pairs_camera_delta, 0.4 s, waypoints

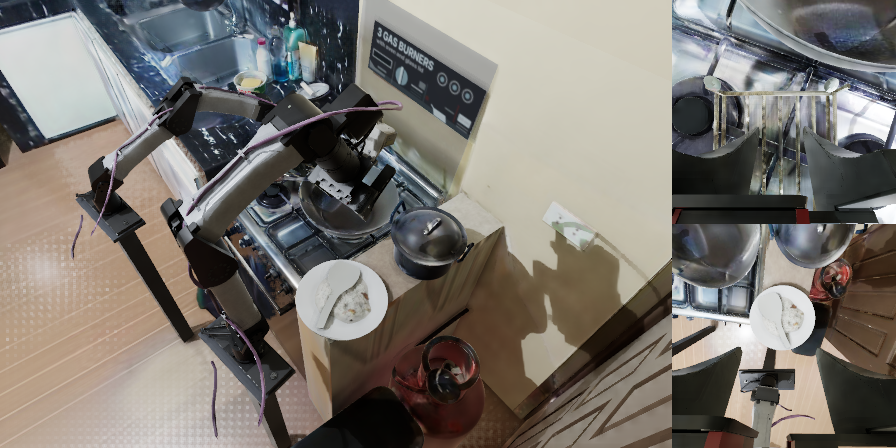R 27 -43 825, 37 29 88, 71 52 -47, 87. L -82 -178 1375, 65 73 23, -53 65 -55, 52. Camera 926, 0 -64 -77

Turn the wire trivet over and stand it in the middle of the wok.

R: position x=+0 y=+0 z=+0 rotation rx=+0.0 ry=+0.0 rz=+0.0 | L: position x=+4 y=+12 z=-5 rotation rx=-3.2 ry=+1.6 rz=+0.7 grip=+1
